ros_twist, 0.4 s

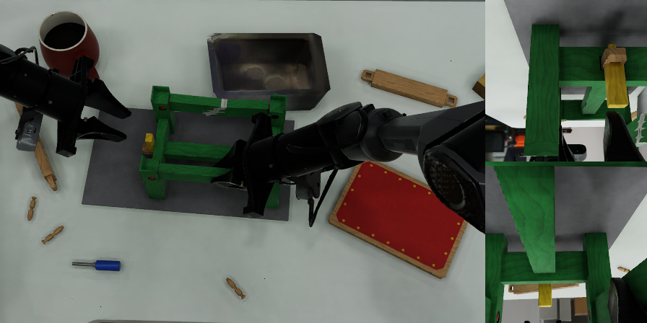R 334 59 89, 4 69 -72, -100 7 0, 14. L 404 211 105, -4 -71 -70, 100 -6 1, 31. Camera -23 23 955, 40 1 -92, 2 -100 0

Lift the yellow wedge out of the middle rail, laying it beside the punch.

right_twist: {linear: {x: 0.000, y: 0.000, z: 0.000}, angular: {x: 0.00, y: 0.00, z: 0.00}}
right_gripper: {position: 0.000}
left_twist: {linear: {x: -0.008, y: -0.037, z: -0.043}, angular: {x: -0.06, y: 0.00, z: 0.02}}
left_gripper: {position: 0.031}
